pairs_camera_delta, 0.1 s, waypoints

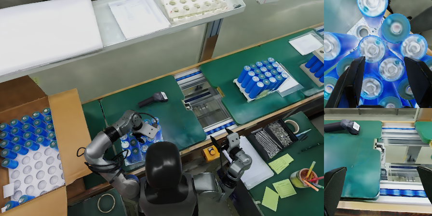R 279 125 956, -43 -62 66, 90 -38 23, 82. L -75 142 931, 30 61 73, -49 76 -44, 47. Camera 1059, -1 -48 -88

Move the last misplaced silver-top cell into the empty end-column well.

R: position x=+0 y=+0 z=+0 | L: position x=+6 y=-7 z=+5 rotation rx=+0.6 ry=+0.0 rz=-0.2 grip=-1
